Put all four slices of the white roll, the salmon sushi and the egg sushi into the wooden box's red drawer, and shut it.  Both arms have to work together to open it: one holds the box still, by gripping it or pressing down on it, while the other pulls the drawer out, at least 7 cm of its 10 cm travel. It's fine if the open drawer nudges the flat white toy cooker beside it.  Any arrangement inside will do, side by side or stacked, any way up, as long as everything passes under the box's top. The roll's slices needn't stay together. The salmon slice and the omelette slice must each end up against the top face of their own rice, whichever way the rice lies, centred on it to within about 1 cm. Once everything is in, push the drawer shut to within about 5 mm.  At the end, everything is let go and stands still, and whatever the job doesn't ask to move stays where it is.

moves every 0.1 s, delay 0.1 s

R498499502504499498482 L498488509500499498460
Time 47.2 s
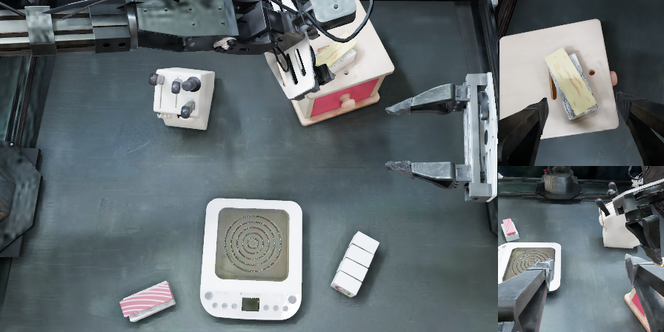C570 R543634306403521510508492599063 L529650346564571528527513405062

R496498503508498496482 L497476518499497496460
R493497505511498494490 L496465527500496494473
R493494506508499496500 L497465527501496493492
R494497505510499495500 L495479530498494494500
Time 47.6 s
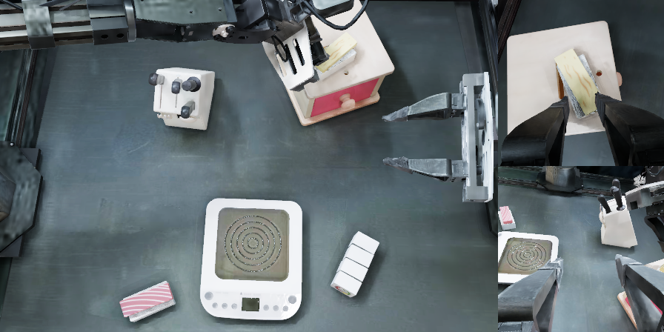C570 R542635306404526509504481598045 L527647350565571528530510405023

R493499504512497493500 L494494534495492496500
R494499503511498494500 L495497531495493497500
R493499504512497493500 L492510531495492498500
R493502505514496491500 L491519528495492498500
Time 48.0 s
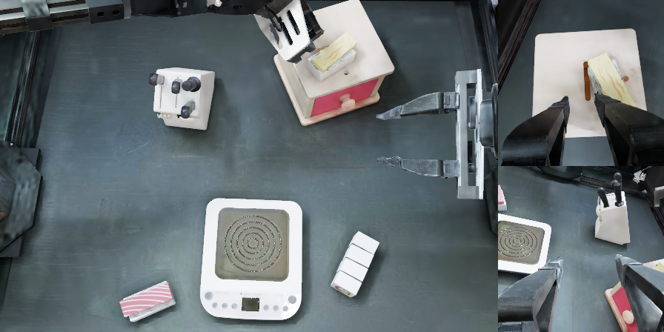C570 R540637307406533510499468595045 L525647359564571529538503407023

R494499504511497493500 L493515520497495498500
R495499504511496493500 L494518514498496499500
R494500505514495491500 L497520508
R494501506515494489500 L498521506
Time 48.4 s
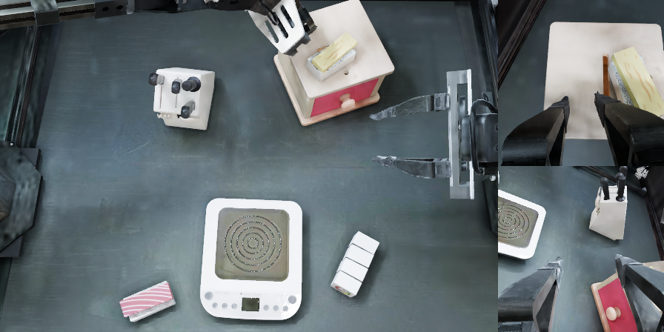C570 R539640308410542512489453587045 L524654363564571529541500409023

R494502507515494489500 L499518505
R495502509514494489500 L499512505
R496501512513495489500 L498509505
R496501511513495489500 L498508505
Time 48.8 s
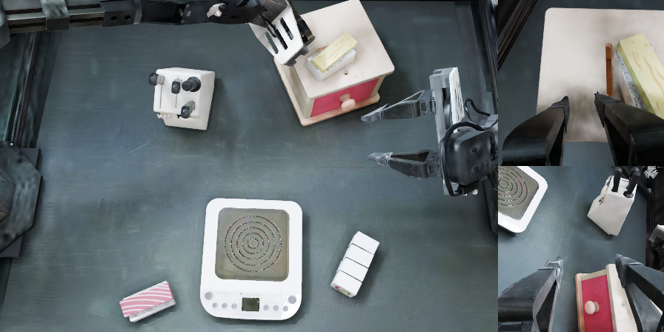C570 R538643310416553513472439574045 L524660363564571529542500409023

R496500508514494489500 L498507505
R496500509515493488500 L499507504
R498500512515493487500 L499508504500500500500
R497500510514492488500 L499508503
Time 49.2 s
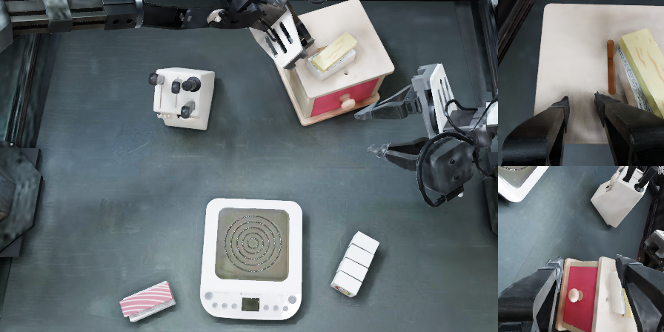C570 R538646313425564516456432559045 L525661363565570529542500409023

R497499508514492488500 L498507502
R498499511514492488500 L497508502
R499498513514492488500 L497508502
R499497511513491488500 L497507503
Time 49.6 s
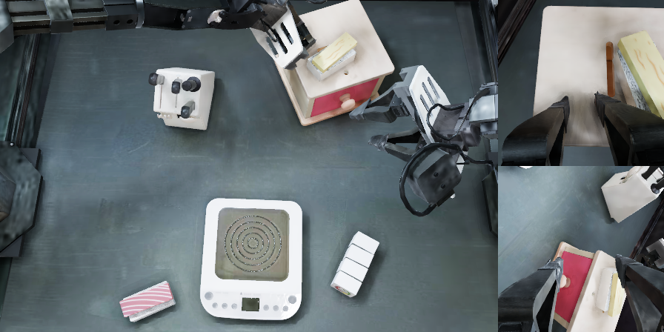C570 R538648316434572520438432540045 L525661363565570529541499409023

R499497509513490488500 L497507502
R500498510513490487500 L497507503
R500497510513490487500 L497507502
R500496511512490487500 L496508502
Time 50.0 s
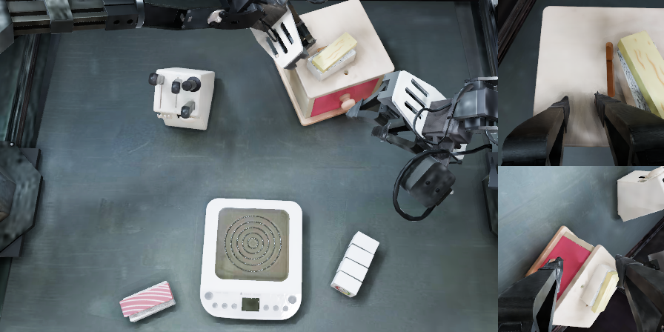C570 R539650319444580524423440521045 L525661363565570529541499409023

R501496511512490487500 L497508503
R501496510511490486500 L497507503
R501494511511490486500 L496508502
R502494512510490486500 L497507503
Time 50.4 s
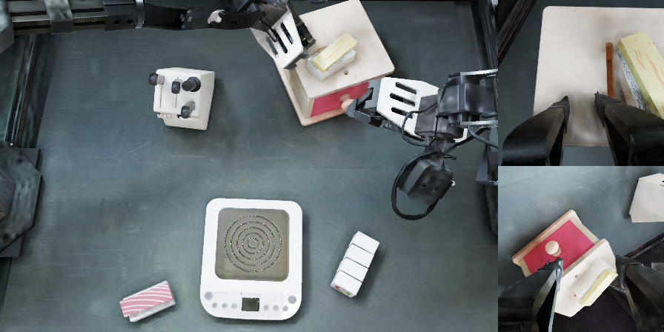C570 R540651322456585529411454502045 L525661363565570529541499409023

R503494514510490486500 L496507503
R503493512510490486500 L497507503
R502494510510489486500 L497507503
R503493511509489485500 L496508502
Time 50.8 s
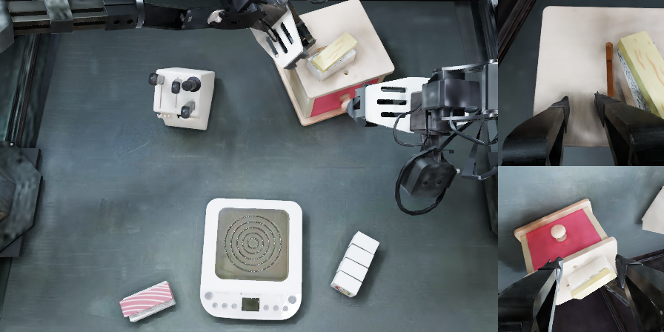C570 R542652325469589533405473484045 L525661363565570529541499409023

R504492513508489485500 L496507503
R505494514507490485500 L497507503
R504496516507490485500 L497507503
R503502515505494490500 L496507502
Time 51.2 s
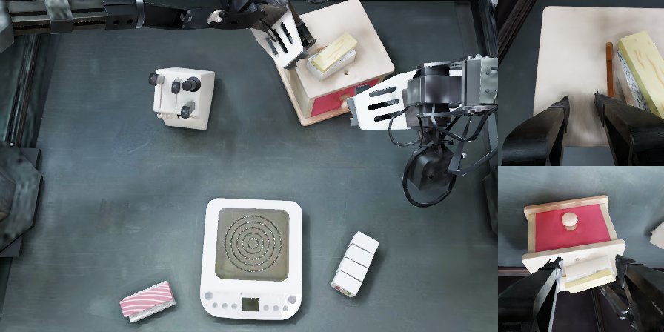C570 R543652328481591537406494467045 L525661363565570529541499409023

R501506513503498495500 L497507503
R500506511 L497507503
R501507509 L497507503
R503506508 L497507503
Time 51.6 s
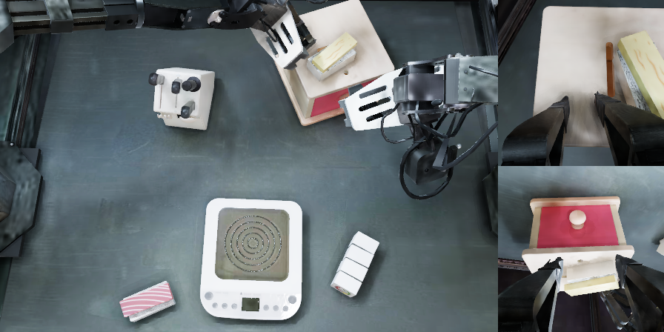C570 R542655331484591538406498465045 L525661363565570529541499409023

R504506508501500499500 L497507503
R504505508 L497507503
R504506508501501498500 L497507503
R504503507 L497507503
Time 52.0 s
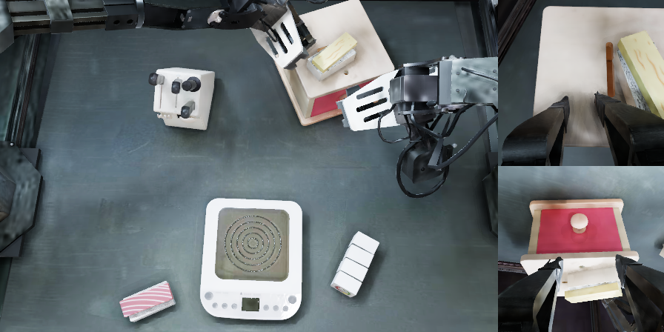C570 R542658332485591538406499465045 L525661363565570529541499409023

R504500505 L497507503
R504498505 L497507503
R503498503 L497507503
R503498503501500500500 L496508502
R503498503 L497507503
R503497503 L497507503
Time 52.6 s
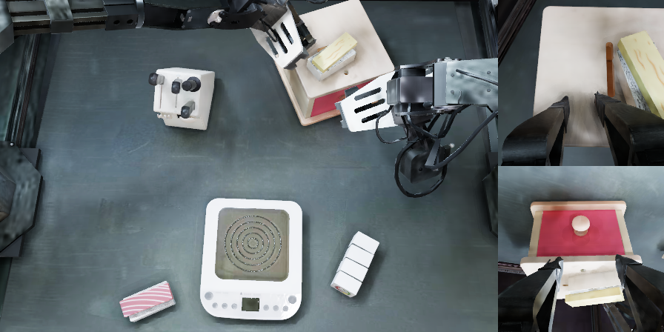C570 R543659332485591539407500464045 L525661363565570529541499409023

R503497503 L497507503
R503497503 L497507503
R503497503 L497507503
R503497502 L497507503
R503497502 L497507503
R503497502 L497507503
R503497502 L497507503
R503497503 L497507503
R502497502 L497507503
R502498502 L497507503
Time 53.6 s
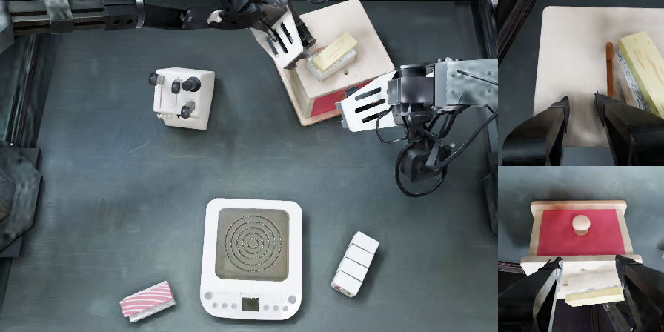C570 R543659332485591539407500464045 L525661363565570529541499409023

R502498502 L497507503
R502497502 L497507503
R501497502 L497507503
R501497501 L497507503
R501498502 L497507503
R501498502 L497507503
R501498502 L497507503
R501498501 L497507503
R501497502 L497507503
R501498501 L497507503
R501498501 L496508502
R501498502 L497507503
R501499502 L496507503
R501513508 L497507503
R499525516500502500500 L497507503
R499522514 L497507503
R499525513 L497507503
R498531514 L497507503
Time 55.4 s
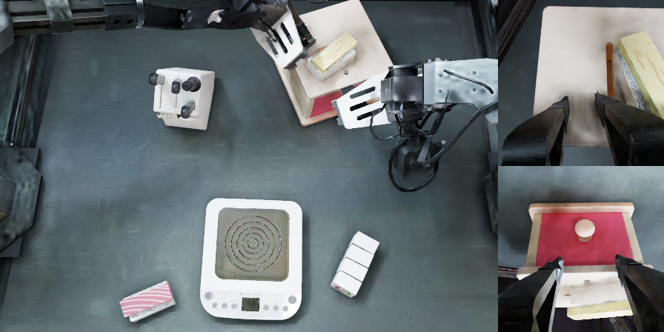C570 R542666336486591539406501465045 L525661363565570529541499409023

R499534513 L497507503
R500532510 L497507503
R501524505 L497507503
R501517503 L497507503
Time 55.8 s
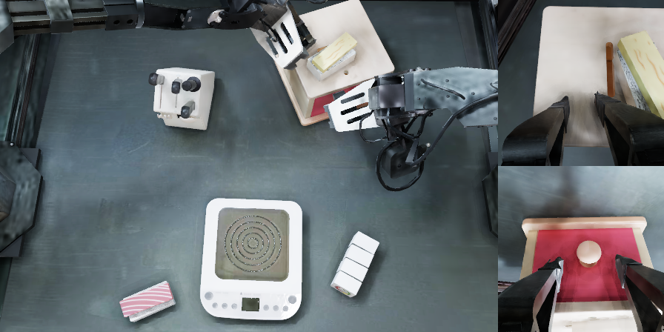C570 R541677339486591539406500465045 L525661363565570529541499409023

R501509503500501500460 L497507503
R501504502500501500460 L496508502
R502502502500502500469 L497508502
R502502502500502500477 L497507503
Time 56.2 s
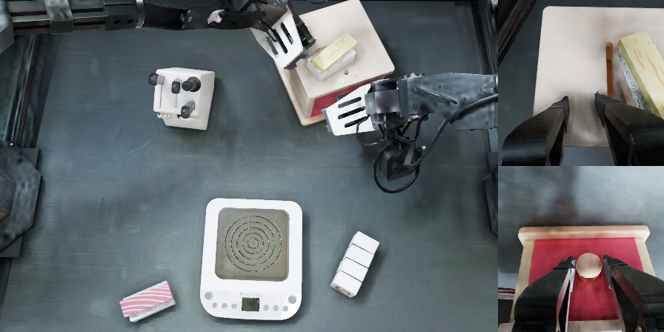C570 R541679340486591539407500465024 L525661363565570529541499409023

R502501501500501500477 L497507503
R502501502500502500477 L496508502
R503498492500501501490 L496508502
R505495481500500502490 L496507503
R507495474 L496507503
R508496474 L496508503
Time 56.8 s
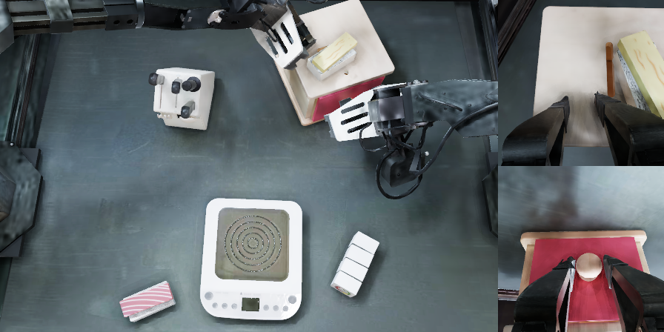C570 R543679335485591539407500465024 L525661363565570529541499409023

R509496475 L497507503
R508496475 L497507503
R508496475 L497507503
R508496475 L497507503
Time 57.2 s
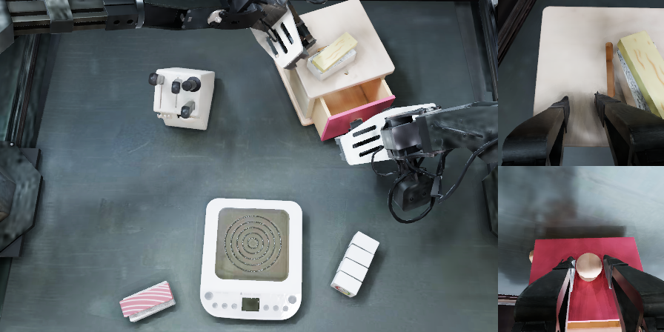C570 R546679326485591539407500464024 L525661363565570529541499409023

R508497476 L497507503
R507496479 L497507503
R506497484 L497507503
R504496487 L497507503
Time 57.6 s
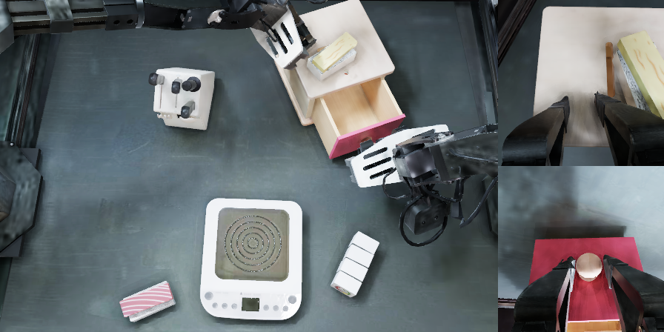C570 R549678319485591539407500464024 L525661363565570529541499409023

R503497489 L497507503
R503497491 L497507503
R503497491 L497507502
R503497492 L497507503
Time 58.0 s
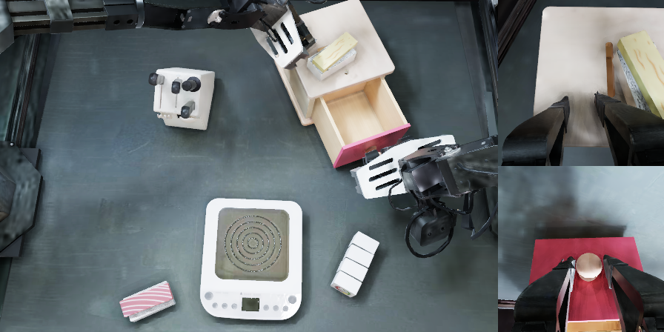C570 R550678315485591539407500464024 L525661363565570529541499409023

R502497493 L497507503
R501498494 L496507503
R501498494 L496507503
R501500495499501500490 L496507502
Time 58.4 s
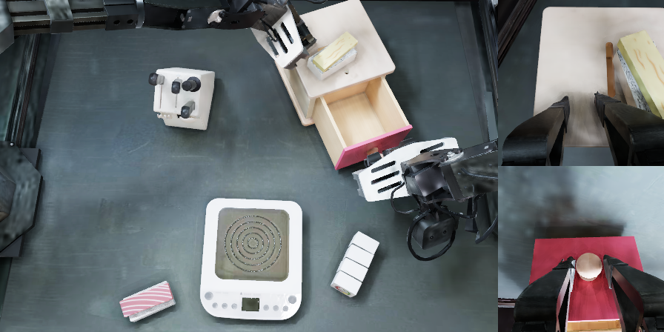C570 R551678315485590540406500465024 L525661363566570529541499409023

R503503496499501498490 L496507503
R502502496 L496507503
R502502496 L496507503
R501501496 L496506503
R501500497 L496507503
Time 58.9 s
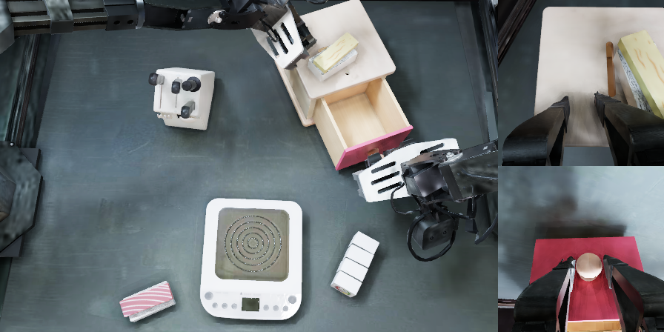C570 R551678315486591540406501465024 L525661363566570529541499409023

R501500496 L496507504
R501500497 L496506504
R501500496 L496506504
R501500497 L496506503
R501500497 L496506504
R501500497 L496507504
R501500497 L496506503
R501500497500501500517 L496506504
R501500497500501500517 L496507503
R500500497500500500514 L496507503
L496507503
L496506503
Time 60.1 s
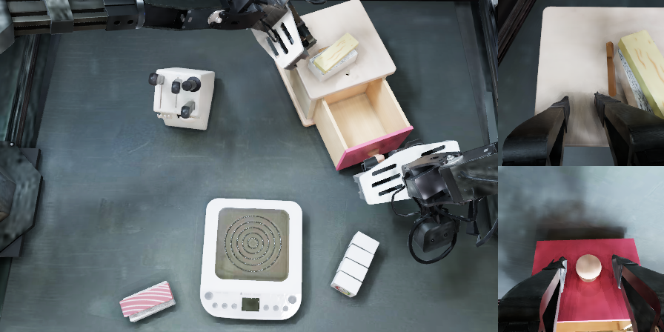C570 R551678314486591540406501465039 L525661363566570529541499409023

L496507503
L496506504
R496473495498503502500 L499477502501499500500
R493447491497506504500 L501446500502500498500
R492432494495510505500 L493429483501500498524
R494431499494513504500 L486418468501501498524
